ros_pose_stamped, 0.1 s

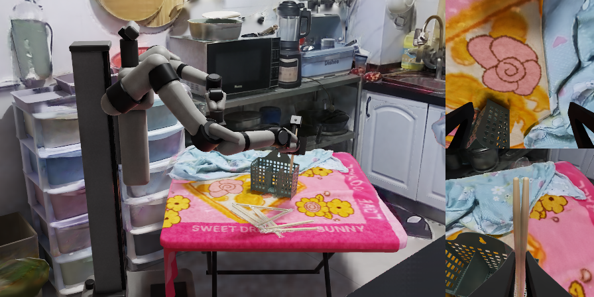R 584 37 202, 32 84 -45, 92 -38 -6, 9. L 303 180 189, -1 1 -100, -1 100 1, 89. Camera 37 -1744 871, 14 93 -34, 99 -15 0
right_pose: {position: {x: 0.5840, y: 0.0373, z: 0.2018}, orientation: {x: -0.715, y: -0.460, z: -0.423, w: 0.312}}
right_gripper: {position: 0.0092}
left_pose: {position: {x: 0.3028, y: 0.1799, z: 0.1895}, orientation: {x: 0.005, y: -1.000, z: -0.005, w: 0.004}}
left_gripper: {position: 0.0892}

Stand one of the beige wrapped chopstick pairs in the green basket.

right_pose: {position: {x: 0.5804, y: 0.0384, z: 0.1864}, orientation: {x: -0.711, y: -0.467, z: -0.420, w: 0.317}}
right_gripper: {position: 0.0000}
left_pose: {position: {x: 0.3029, y: 0.1799, z: 0.1895}, orientation: {x: 0.006, y: -1.000, z: -0.005, w: 0.004}}
left_gripper: {position: 0.0890}
